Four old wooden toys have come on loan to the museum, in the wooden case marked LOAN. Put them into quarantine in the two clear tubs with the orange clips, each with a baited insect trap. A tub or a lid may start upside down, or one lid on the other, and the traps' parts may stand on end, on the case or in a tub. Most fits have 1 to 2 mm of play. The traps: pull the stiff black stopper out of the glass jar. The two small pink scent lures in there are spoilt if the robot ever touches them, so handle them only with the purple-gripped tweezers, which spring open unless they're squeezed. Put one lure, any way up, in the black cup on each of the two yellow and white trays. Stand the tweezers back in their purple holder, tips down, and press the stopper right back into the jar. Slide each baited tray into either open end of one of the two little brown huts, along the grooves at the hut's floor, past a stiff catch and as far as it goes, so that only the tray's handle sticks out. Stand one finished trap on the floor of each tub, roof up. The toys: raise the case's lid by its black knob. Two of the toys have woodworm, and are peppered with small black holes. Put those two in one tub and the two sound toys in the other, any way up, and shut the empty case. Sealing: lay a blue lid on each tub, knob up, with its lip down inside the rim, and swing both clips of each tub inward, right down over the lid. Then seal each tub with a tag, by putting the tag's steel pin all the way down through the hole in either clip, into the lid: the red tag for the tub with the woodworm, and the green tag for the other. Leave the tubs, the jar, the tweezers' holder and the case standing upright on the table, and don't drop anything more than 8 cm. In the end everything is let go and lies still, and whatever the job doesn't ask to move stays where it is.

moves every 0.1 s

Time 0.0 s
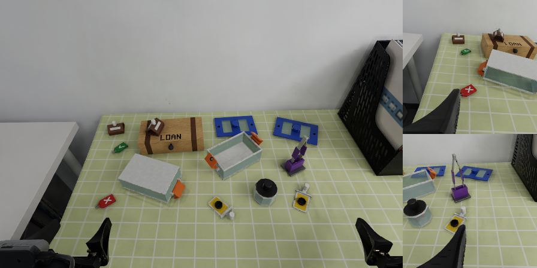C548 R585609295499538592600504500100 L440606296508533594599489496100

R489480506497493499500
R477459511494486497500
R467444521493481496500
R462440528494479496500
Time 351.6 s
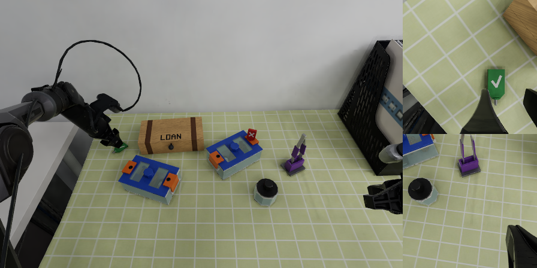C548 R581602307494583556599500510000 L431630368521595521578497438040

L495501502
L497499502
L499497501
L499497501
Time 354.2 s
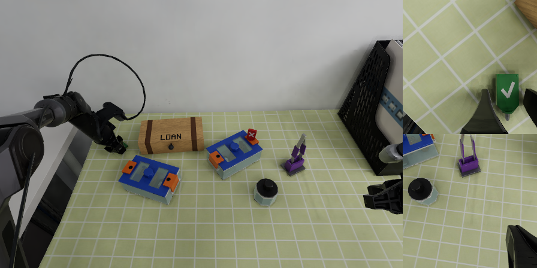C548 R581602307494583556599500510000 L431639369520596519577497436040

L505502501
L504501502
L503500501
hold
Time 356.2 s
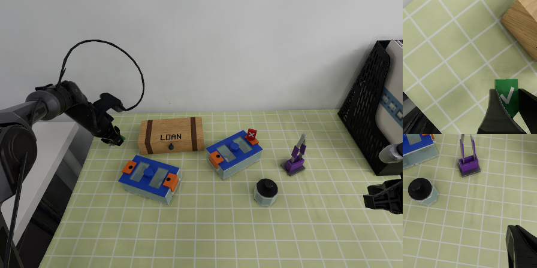C548 R581602307494583556599500510000 L433628369521595522578498438023

L506453466499482500490
L508467457498477500490
L509480454498476499490
L507491470499483500490
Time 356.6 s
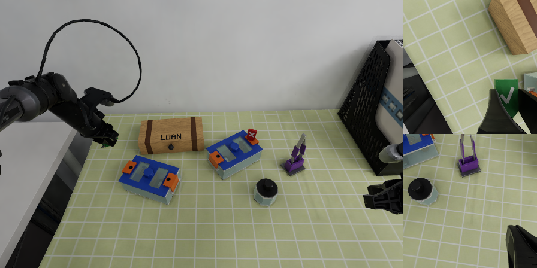C548 R581602307494583556599500510000 L435616356515596524590496457023

L506497472500482500490
L506499469501480500490
L507501461501476500490
L508501459501475500490
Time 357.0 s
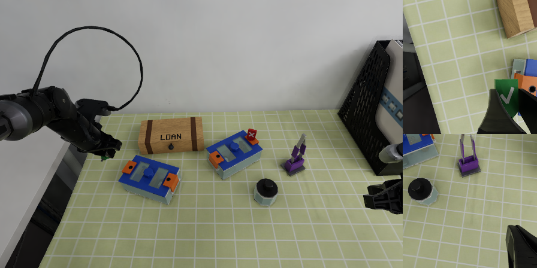C548 R581602307494583556599500510000 L437615344509596526598496479023

L508501460501475500490
L508501460501475500490
L507501460501475500490
L507501460501474501490
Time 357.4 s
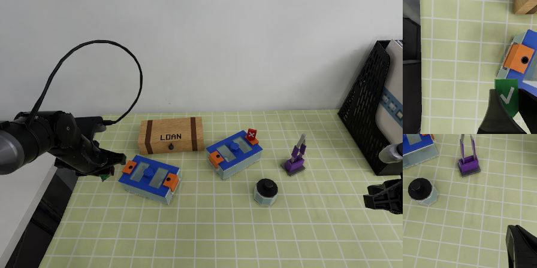C548 R581602307494583556599500510000 L439615330501596528600497506023

L507502459501474501490
L508503459501474500490
L505503472500483500490
L504508471499483500490
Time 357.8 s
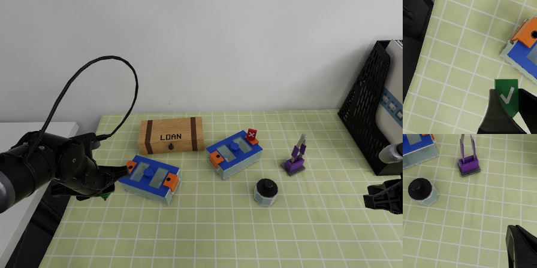C548 R581602307494583556599500510000 L442615319494596529595497531023

L505513467499482501490
L503512472499484501490
L501519474499485501490
L501524476499487501490
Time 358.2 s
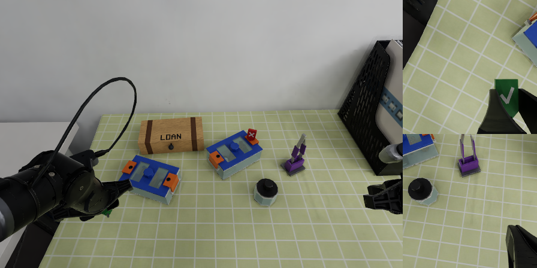C548 R581602307494583556599500510000 L443620310489596526589498546023

L501527475500487501490
L501518486501491500490
L502515491502493500490
L502514494502495500490
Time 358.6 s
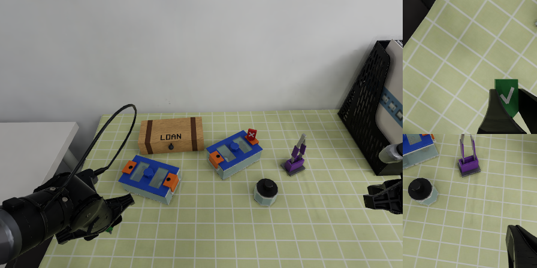C548 R581602307494583556599500510000 L443626304485596525583498556023

L502516493501495500490
L501516493500496501490
L501514494500497501490
L501513495
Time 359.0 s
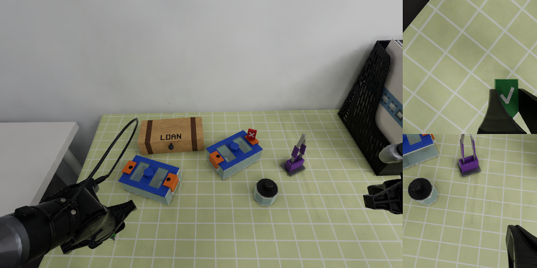C548 R581602307494583556599500510000 L443630302484596525580498560023

L501512495500498501490
L501511495499498501490
L500511495499498501490
L500509496
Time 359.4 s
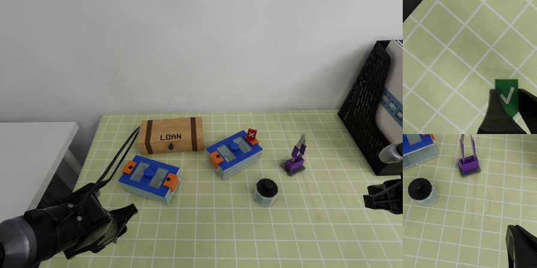C548 R581602307494583556599500510000 L444632301483595525578498562023

L500507497
L500505498
L499504498
L499504498
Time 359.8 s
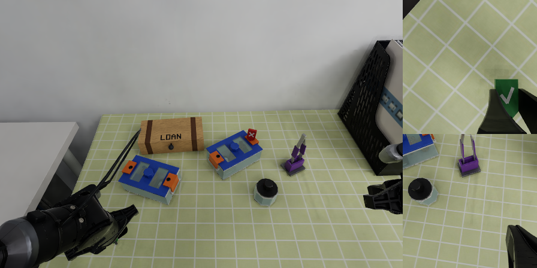C548 R581602307494583556599500510000 L444633301483595525578498563023

L499504498
L499503499
L500502499
hold
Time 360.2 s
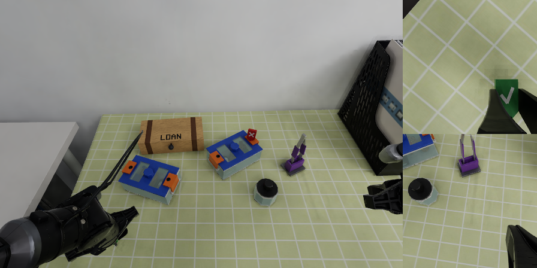C548 R581602307494583556599500510000 L444634300482595524578499562023

hold
hold
hold
L499505500500499500490
L500508501
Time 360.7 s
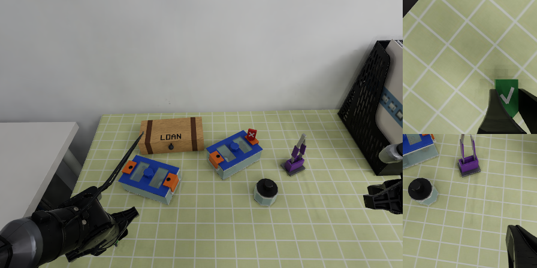C548 R581602307494583556599500510000 L444635300482595524578499562023

L500510501
L500509501
L500509501501499500490
L500506501
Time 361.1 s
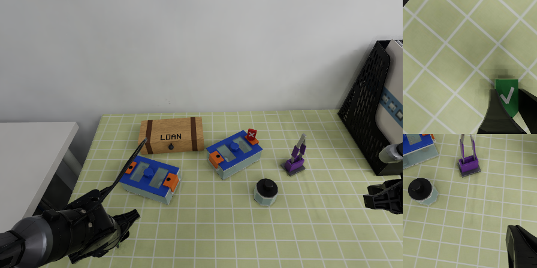C548 R581602307494583556599500510000 L443638300482595524578499563023

L500506501
L500506501
L500504500
L500502500
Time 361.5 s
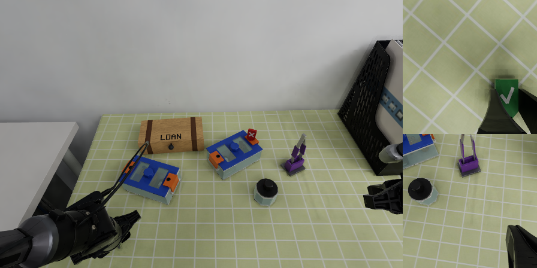C548 R581602307494583556599500510000 L443639301482595524577499563023

hold
hold
L500500500500500500514
L500500500500500500514
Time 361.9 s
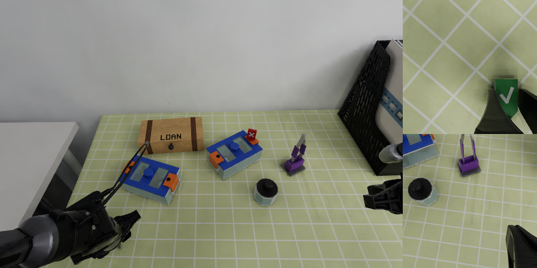C548 R581602307494583556599500510000 L443640301482595525577498563030

L500500500500500500510
hold
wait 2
L502483497
L503466495
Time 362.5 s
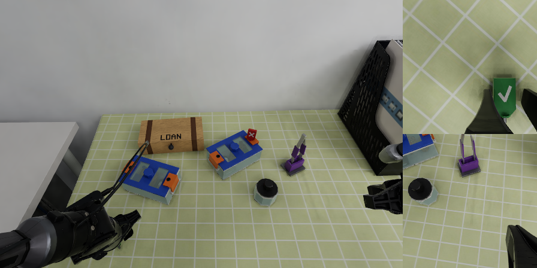C548 R581602307494583556599500510000 L444637301482595526578498563035

L503457494496499498500
L501457493493499497500
L500473495488500492500
L499487498485500488500
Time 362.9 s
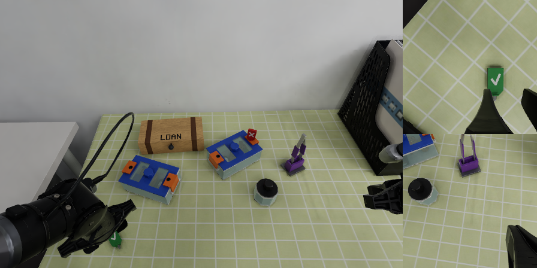C548 R581602307494583556599500510000 L444627299487597518577499564035

L499497501483501485500
L501502501482501483500
L501504501482501483500
L501504502482501483500
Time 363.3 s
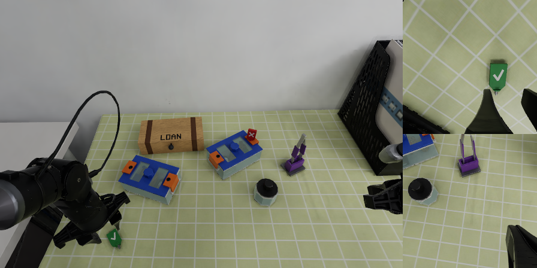C548 R581602307494583556599500510000 L443628300503600498577499564035

L501504502482501483500
L501503503482500483500
L501500502488500488500
L501500502488500488500
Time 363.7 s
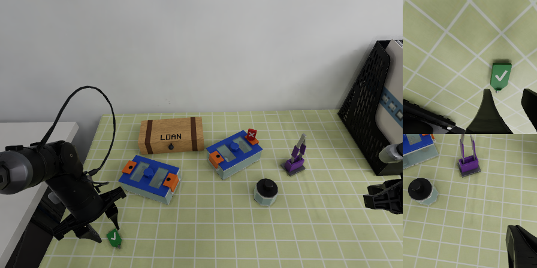C548 R581602307494583556599500510000 L443631301518596480577500564035

L501501502486500487500
L501500502489500489500
L502497501494500493500
L502496500498500496500
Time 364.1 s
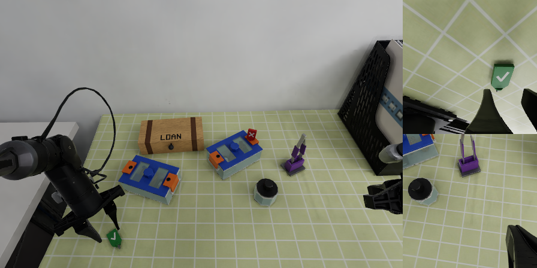C548 R581602307494583556599500510000 L442632301525592470577500564035

L502496501499500497500
L502496501
L502496501
L502496501
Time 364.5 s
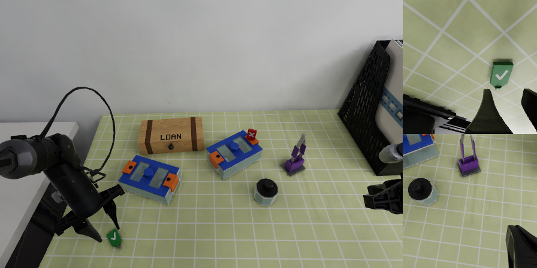C548 R581602307494583556599500510000 L443631301527591469577499564035

L502498501
hold
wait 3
L501507498
L502513497501501500500
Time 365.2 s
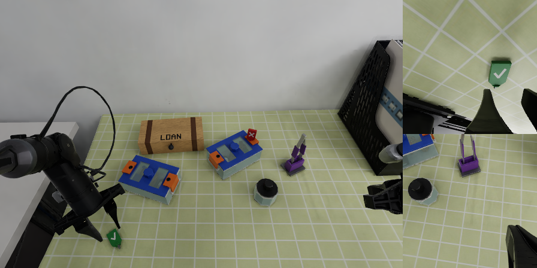C548 R581602307494583556599500510000 L443632301528591469577499564035

L503517496
L503517497
L502514498
L502512498
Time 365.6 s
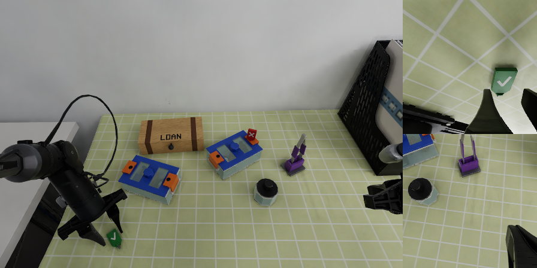C548 R581602307494583556599500510000 L444636300528591469577498564035

L502511498
L503512498
L503512498
L503511498
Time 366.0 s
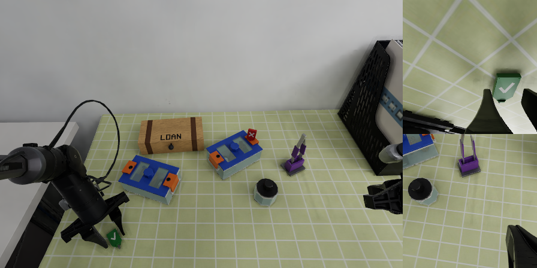C548 R581602307494583556599500510000 L444638300528591469577498564035

L502508498
L501506498
L501504499
L501504499
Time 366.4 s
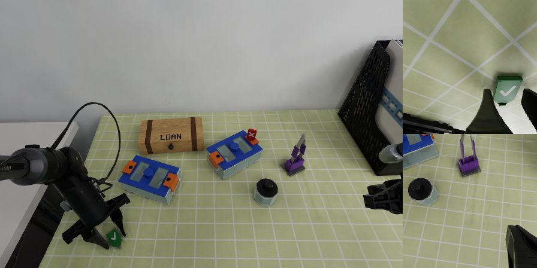C548 R581602307494583556599500510000 L445639299528591469577498564035

L501503499
L500503499
L500502499
hold
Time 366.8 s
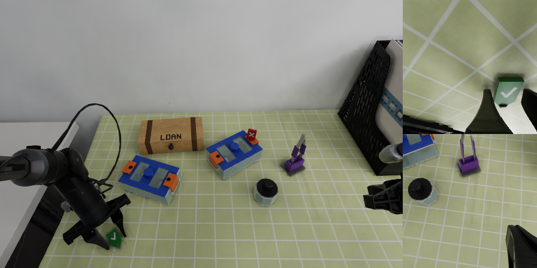C548 R581602307494583556599500510000 L445640299528591470577498564035

hold
hold
hold
L500501500500501501476
L500501500500501501476
